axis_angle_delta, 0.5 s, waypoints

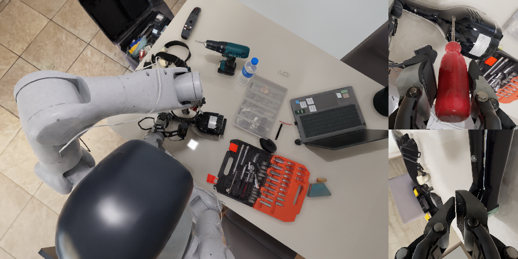R 344 190 48, 80 25 -54, -52 -15 -84, 0. L 391 74 248, 12 -4 -99, 68 -72 11, 32. Camera 199 -61 1086, 14 10 -99, 56 -83 0

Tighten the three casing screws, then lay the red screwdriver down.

right position: -0.3 -0.2 -0.9; rotation: -0.66 0.72 0.21 1.4
left position: -0.1 -0.5 -0.8; rotation: -0.85 -0.15 -0.51 0.2; gripper: 0.0
